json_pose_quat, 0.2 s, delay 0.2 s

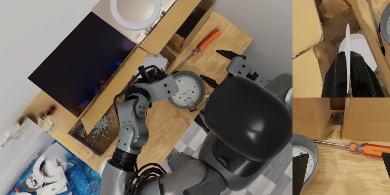R 161 -142 65, 93 16 -34, 16 -99 -2, 82. L 258 1 126, 24 -73 -65, -80 23 -55, 4. Camera 133 164 1010, 11 -11 -99, -73 -69 0
{"right": {"position": [0.161, -0.142, 0.065], "rotation": [0.055, -0.816, -0.061, -0.572], "gripper": 0.082}, "left": {"position": [0.258, 0.001, 0.126], "rotation": [0.093, 0.464, -0.780, 0.410], "gripper": 0.004}}

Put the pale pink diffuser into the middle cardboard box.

{"right": {"position": [0.161, -0.142, 0.064]}, "left": {"position": [0.268, -0.002, 0.129], "rotation": [0.079, 0.455, -0.781, 0.422], "gripper": 0.000}}
